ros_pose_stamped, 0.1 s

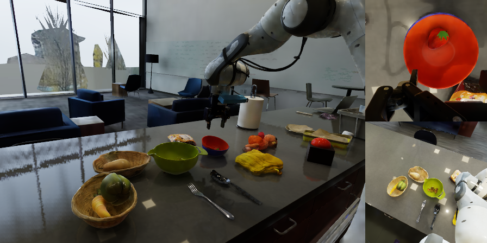R 665 -153 137, 3 1 -100, 15 99 2, 82. Camera -24 608 446, 75 -60 -27, -61 -79 5
pose: {position: {x: 0.6654, y: -0.1529, z: 0.1367}, orientation: {x: 0.077, y: 0.997, z: 0.007, w: 0.013}}
gripper: {position: 0.0824}

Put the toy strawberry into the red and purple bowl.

pose: {position: {x: 0.6297, y: -0.1462, z: 0.1774}, orientation: {x: 0.077, y: 0.997, z: 0.001, w: -0.003}}
gripper: {position: 0.0876}
